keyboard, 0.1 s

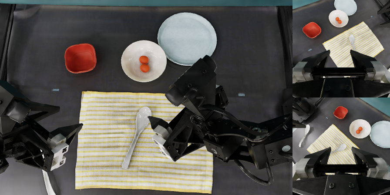R 38 476 114, -55 72 42, 70 11 71, 61. L -167 493 100, 50 71 50, 81 -16 -57, 61. Camera 689, 0 96 28, 100 0 0

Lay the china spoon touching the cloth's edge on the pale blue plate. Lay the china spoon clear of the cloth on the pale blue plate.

R> a7 f9 s8 e3 l1 L> a4 f9 s11 q4 j1
